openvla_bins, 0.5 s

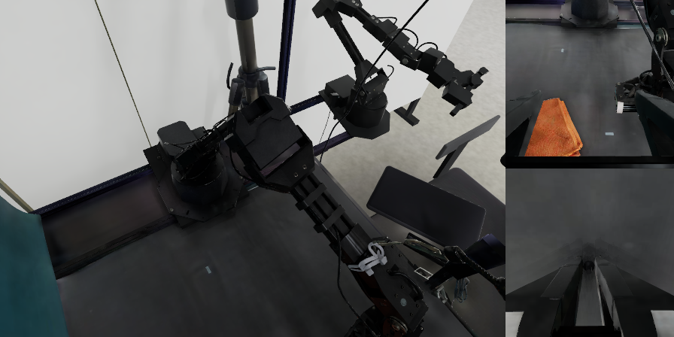R 218 326 623, 1 60 80, -86 40 -30, 7. L 198 341 290, -49 -56 67, 86 -42 29, 66. Camera 712, 0 -60 -80

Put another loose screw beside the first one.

128 127 126 129 129 127 84 128 128 128 128 128 128 255
